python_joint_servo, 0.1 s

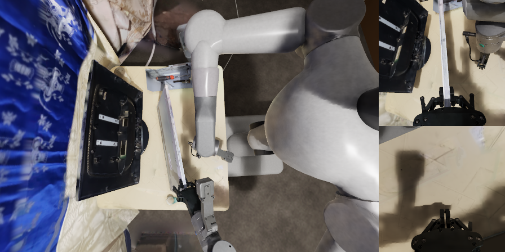R joints 76 9 -114 -91 -7 17 62, 299 29 48, 0 0 -100, 35 94 1, 3. L joints -6 51 8 -119 -1 24 -66, 384 157 242, 34 -63 -69, -93 -13 -34, 12. Camera 355 61 839, -1 -20 -98, -100 7 0
right.servo_j([1.328, 0.156, -1.994, -1.591, -0.114, 0.297, 1.088])
right.gripper.move(0.003)
left.servo_j([-0.102, 0.895, 0.147, -2.076, -0.025, 0.426, -1.153])
left.gripper.move(0.012)

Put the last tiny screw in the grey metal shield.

right.servo_j([1.355, 0.234, -2.020, -1.649, -0.141, 0.277, 1.074])
right.gripper.move(0.000)
left.gripper.move(0.000)
